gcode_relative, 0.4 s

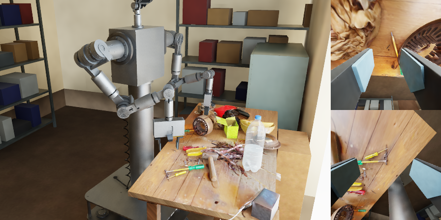R 327 -207 184, 0 0 -100, -76 -65 0, 82. L 245 485 134, -4 -5 -100, 30 -95 4, 39. Base. Camera 998 -1388 879, -47 81 -34, 86 50 0

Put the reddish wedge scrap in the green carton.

T2 G91 G1 X-75.4 Y-34.6 Z-45.8 A2.3 B-1.8 C-8.7 S49.5
M100 (base) 0.0 0.0 0.1
